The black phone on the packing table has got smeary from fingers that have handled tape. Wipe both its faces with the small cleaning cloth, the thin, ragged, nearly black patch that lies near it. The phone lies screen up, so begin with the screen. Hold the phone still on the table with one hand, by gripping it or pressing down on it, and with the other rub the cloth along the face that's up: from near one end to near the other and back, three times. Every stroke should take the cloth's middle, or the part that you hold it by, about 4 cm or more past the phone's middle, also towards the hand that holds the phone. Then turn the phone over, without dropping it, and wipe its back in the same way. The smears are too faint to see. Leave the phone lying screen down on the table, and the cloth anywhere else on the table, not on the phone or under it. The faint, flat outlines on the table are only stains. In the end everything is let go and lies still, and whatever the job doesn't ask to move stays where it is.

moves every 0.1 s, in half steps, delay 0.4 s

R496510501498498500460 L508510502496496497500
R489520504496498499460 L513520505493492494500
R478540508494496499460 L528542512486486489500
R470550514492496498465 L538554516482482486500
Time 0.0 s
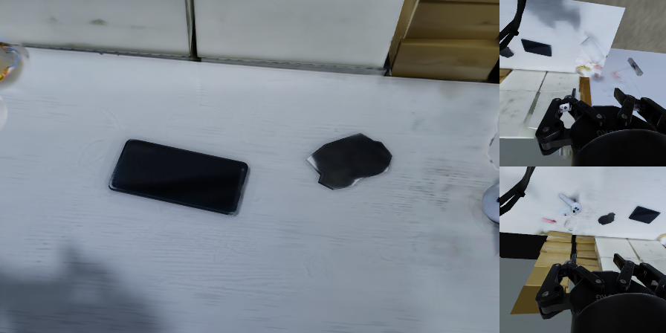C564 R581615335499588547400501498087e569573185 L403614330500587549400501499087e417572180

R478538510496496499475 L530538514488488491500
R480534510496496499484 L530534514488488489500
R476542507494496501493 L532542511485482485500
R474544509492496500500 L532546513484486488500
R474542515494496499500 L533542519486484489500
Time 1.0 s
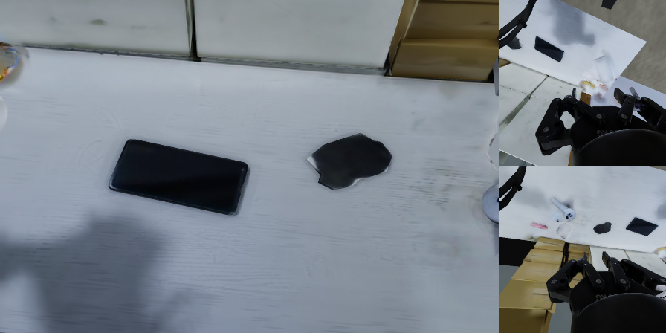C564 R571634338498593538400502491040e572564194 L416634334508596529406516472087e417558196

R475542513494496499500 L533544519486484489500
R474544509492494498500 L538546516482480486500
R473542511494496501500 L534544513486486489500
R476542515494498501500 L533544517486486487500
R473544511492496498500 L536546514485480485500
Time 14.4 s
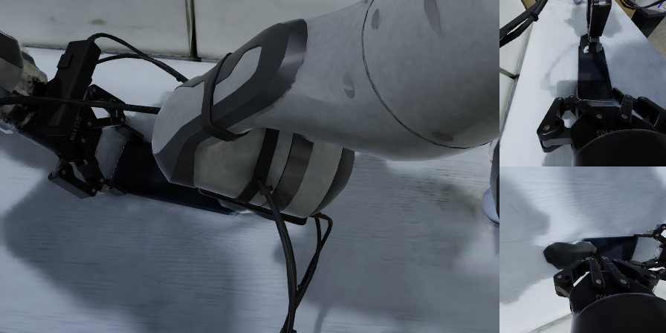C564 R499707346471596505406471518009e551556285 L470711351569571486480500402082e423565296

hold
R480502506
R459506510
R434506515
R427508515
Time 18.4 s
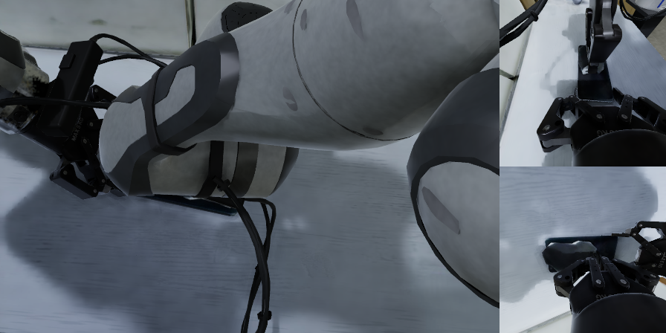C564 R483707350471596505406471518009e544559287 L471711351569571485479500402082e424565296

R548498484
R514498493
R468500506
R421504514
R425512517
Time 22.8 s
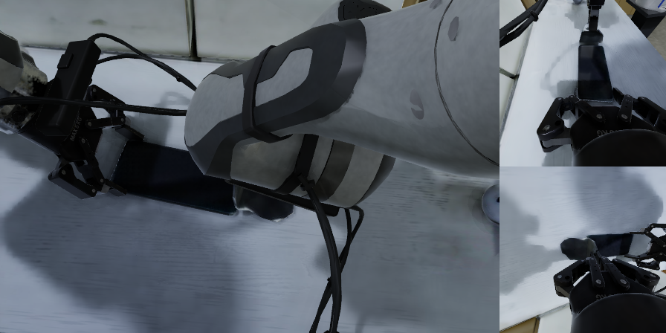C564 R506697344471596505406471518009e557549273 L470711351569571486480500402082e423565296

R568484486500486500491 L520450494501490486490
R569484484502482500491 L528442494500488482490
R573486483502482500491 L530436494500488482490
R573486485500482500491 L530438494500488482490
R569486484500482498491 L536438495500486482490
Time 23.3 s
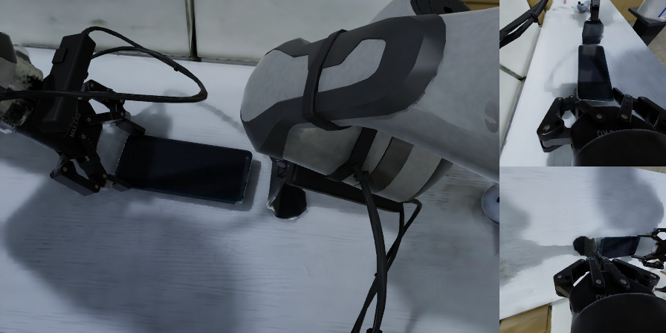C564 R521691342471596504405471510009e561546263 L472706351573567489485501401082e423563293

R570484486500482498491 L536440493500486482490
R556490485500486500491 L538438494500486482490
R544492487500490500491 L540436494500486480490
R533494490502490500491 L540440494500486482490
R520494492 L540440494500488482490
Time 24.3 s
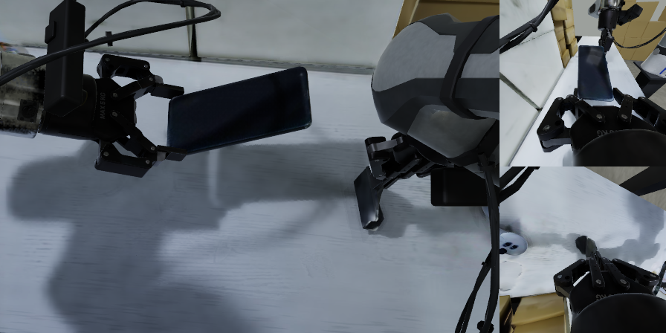C564 R548686337471596500405471486009e566544251 L491676350591540509509501400082e422552277

L496500497598536512490
L500498498598536512490
L500498498598536512490
L498498498598536512490
L498498498598536512490
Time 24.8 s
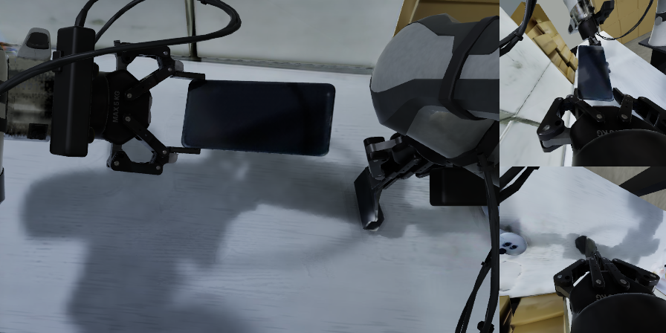C564 R548686337471596499405471486009e566544251 L496671350593535513491555417082e423550273

L498498498598538512490
L498498498598538512490
L498500500598536512490
L498500498598536512490
L501500496598536512490
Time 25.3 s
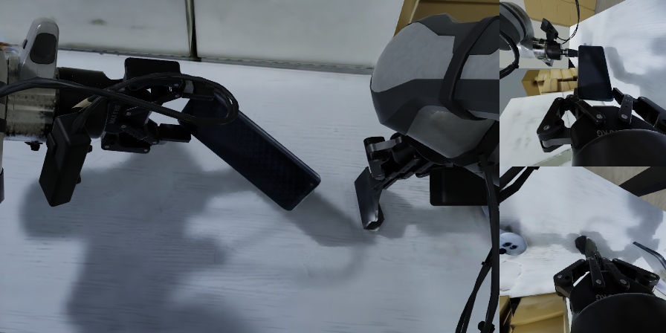C564 R548686337471596499405471486009e566544251 L496670350593535514465594498082e423550273

L500498498598536512490
L498498500600536513490
L500500500598536512490
L482516498556522508490
L466532495514506501490
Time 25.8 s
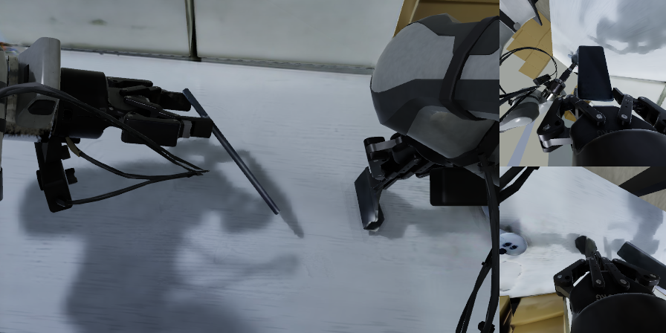C564 R548686337471596499405471486009e566544251 L496670349593534513470550581082e423551274

R487500503 L445536491500502502490
R472500508 L435526488501500504490
R465500511 L441516488501502506490
R456500517 L444528486498502510490
R447500520 L444538486497502514490
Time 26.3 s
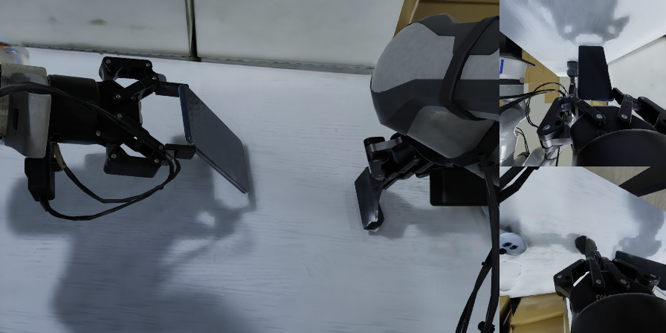C564 R548686337471596499405471486009e566544251 L491675349593535513486501599082e422552276

R434500523 L437544487497500516490
R460502514 L463526490500502510490
R462502515 L467530491500502512490
R452500516 L461544492496502520490
R430500522 L449556489495500523490
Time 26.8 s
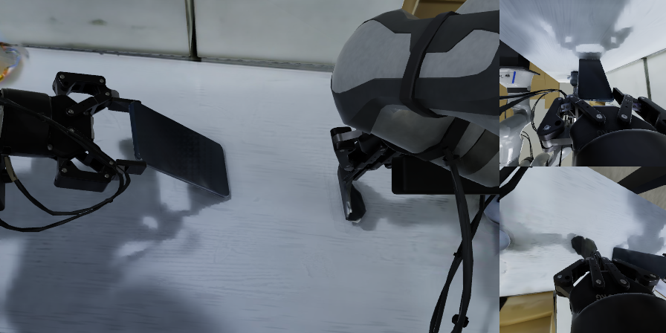C564 R537686340471596499405471486009e565544254 L476683347590543513486501599082e419552278

R432502523 L457552491497502524490
R436500523 L463554492497502524490
R438498522 L469550492496502522490
R443500519 L478540496497500516490
R454502517 L484530497498500512490
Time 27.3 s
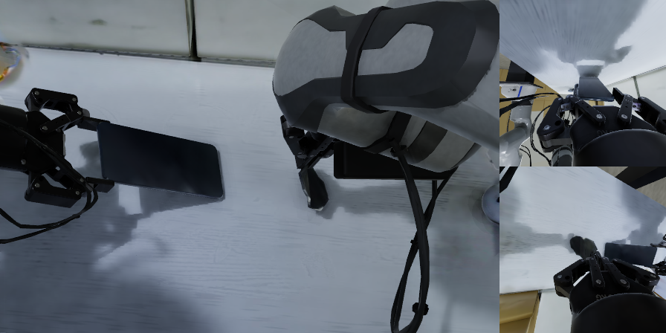C564 R523685344471596499405471486009e563545259 L465693345582556512486500599082e418553280

R458502516 L490524498498500510490
R463502513 L492520498498500508490
R473502511 L494516499
R478500510 L494516499
R480500508 L494516499
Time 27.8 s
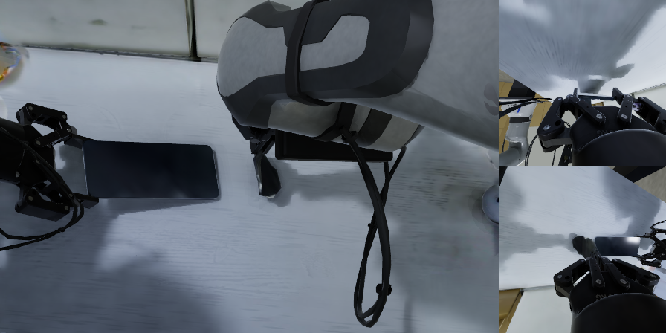C564 R509685348471596499405471486009e560547265 L459703344572568510486501599082e419555283

R482502507 L494516499
R485502505 L496514499
R484502507 L496514499
R482502507 L494516501
R487502505 L496510501
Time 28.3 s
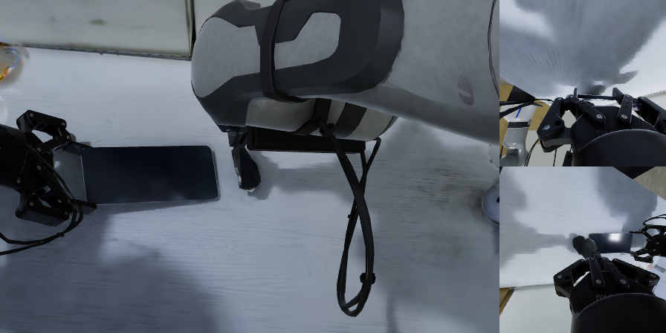C564 R503685350471596499405471486009e559548269 L458708344570570510486501599082e420557286

R493502505 L498504500
hold
hold
hold
hold
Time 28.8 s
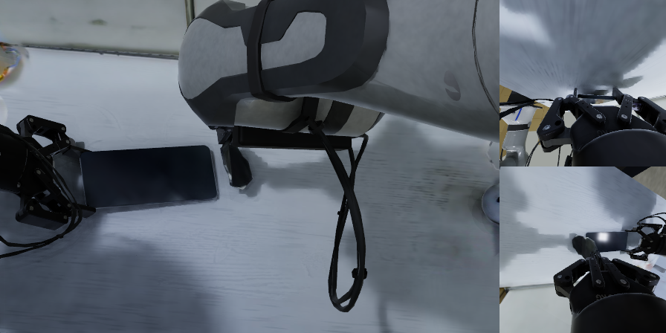C564 R500685351471596499405471486009e558548270 L457711344570570510486501599082e420559289

R492514500 L498500498500502500514
R484526499 L498500498500502500506
R470548496 L498500498500500500506
R464554497
R472538498
R482528500 L504498503
R484522499 L505498503
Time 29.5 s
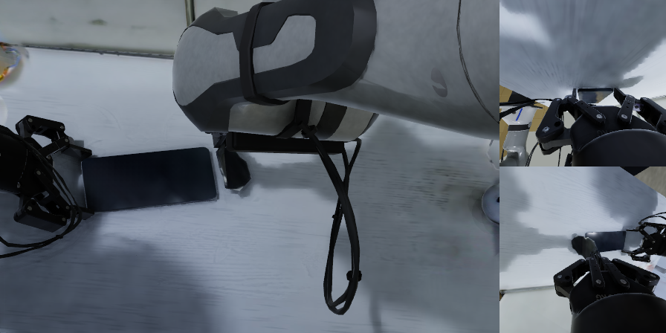C564 R498688350471596499405471486009e557549273 L457711344570570509486501599087e420559289

R480530498 L506500501
R482528498 L504500501
R489518502 L504500501
R492512500 L504500501
R490512500 L506502501
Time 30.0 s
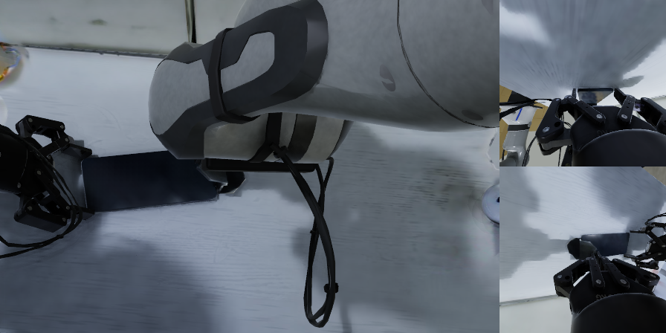C564 R492698349471596499405471486009e554553282 L457711344571570510486500599087e420559289

R490512498 L506502501
R492512498 L506502501
R492512500 L505502503
R496510501 L504502503
R498508500
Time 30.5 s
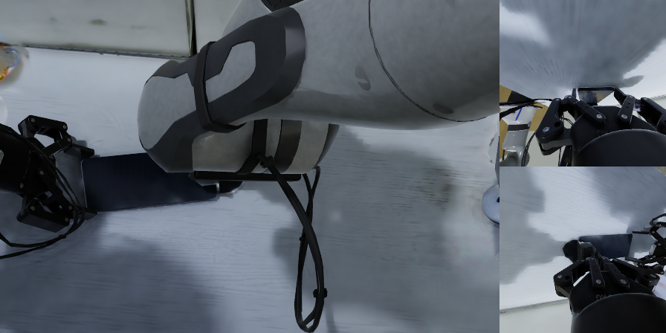C564 R489702349471596499405471486009e552556286 L458711344571570510486501599087e420559289

R502500500
hold
hold
hold
hold
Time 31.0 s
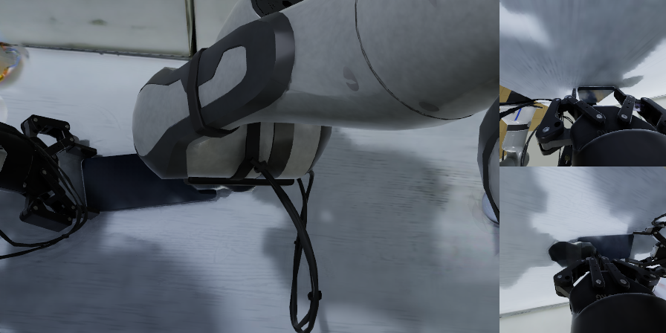C564 R487704349471596499405471486009e551558288 L459711344571570510486500599087e420559289

hold
hold
hold
R500506500 L500500500500500500460
R500512500 L500500500500500500460
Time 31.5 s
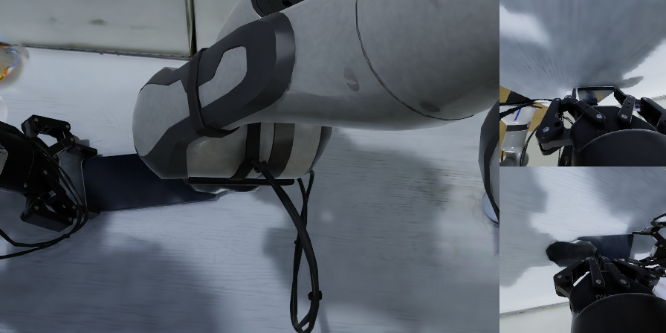C564 R487704349471596499405471486009e551558288 L459711344570570510486501599087e420559289

R498516502 L500500500500500500460
R497514504 L500500498500502500460
R497510504 L500500498500502500460
R498510502 L500500498500502500460
R498512502
R500500500 L500500500
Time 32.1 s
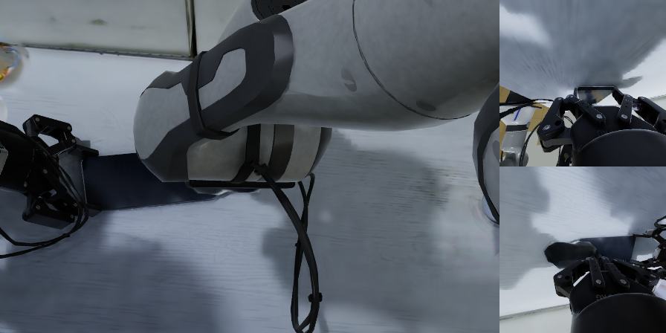C564 R488706349471596499405471486009e550558289 L459711344570570510486500599082e420559289

hold
hold
hold
hold
R474504497
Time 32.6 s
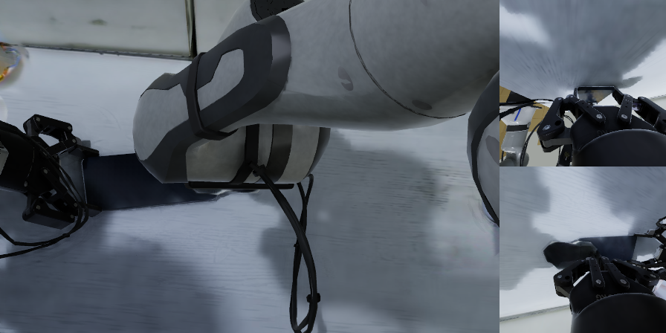C564 R488707349471596499405471486009e550559290 L459711344570570509486500599082e420559289

R446506493
R422508490
R426508493
R452508496
R448508495
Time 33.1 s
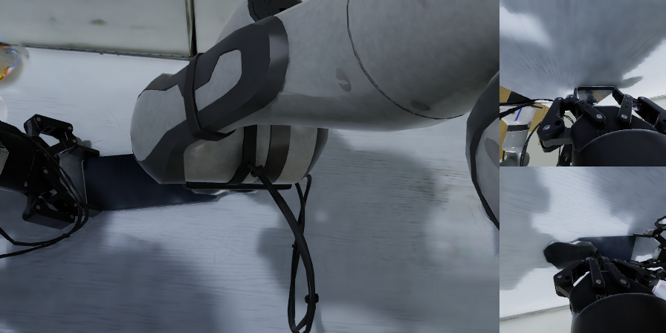C564 R485707348471596499405471486009e549559290 L459711344571570509487500599082e420559289

R440506492
R443508490
R451508492
R456510497
R488510500
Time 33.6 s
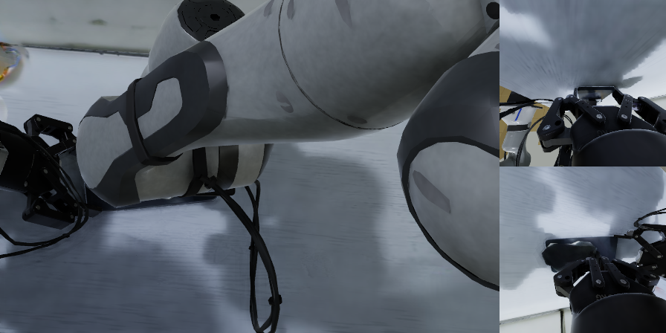C564 R469707347471596499405471486009e542562290 L459711344571570509487500599082e420559289

R532510505
R578510510
R586508508
R559508502
R559508502
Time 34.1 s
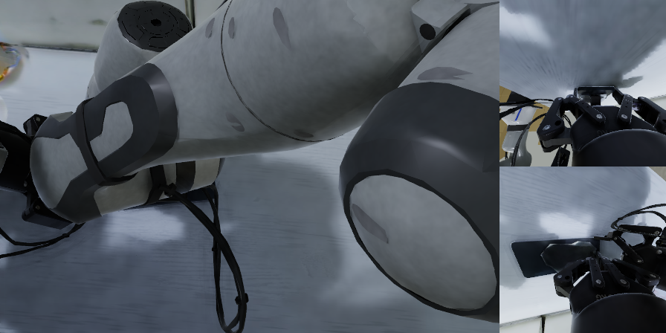C564 R459707345470596499405471486009e537564290 L459711344571570509487500599082e420559289

R562510505
R560510504
R554512503
R551510500
R521506496
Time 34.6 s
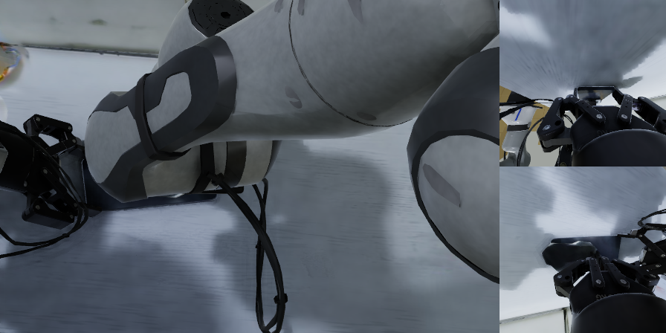C564 R475707348471596499405471486009e544561290 L459711344571570509487500599082e420559289

R479506492
R430506485
R421508488
R450508496
R450508496
